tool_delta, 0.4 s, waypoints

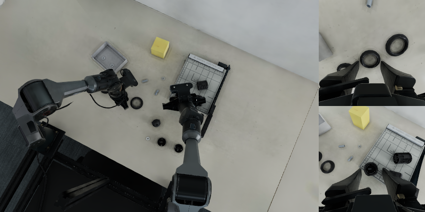R 89 1017 235, -7 86 51, 99 -1 15, 53. L -175 1084 257, -3 100 -2, 52 0 -85, 56. Camera 1101, 0 98 19, 100 0 0

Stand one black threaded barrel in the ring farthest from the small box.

R502497508500501500500 L506500473500503501501
